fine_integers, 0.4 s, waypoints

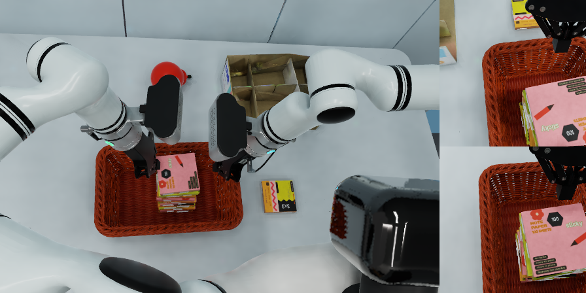R 269 73 198, 3 31 -95, 100 -9 0, 0. L 278 195 199, -2 -31 -95, -100 10 -1, 0. Camera 3 205 928, 39 -17 -91, -9 -98 15
26941,7299,19773,-21440,-19664,-3471,0,27812,19488,19887,19449,-21425,3230,0

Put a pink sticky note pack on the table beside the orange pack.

26680,8905,19337,-21385,-19727,-3407,0,27613,20985,19235,19573,-21251,3139,0
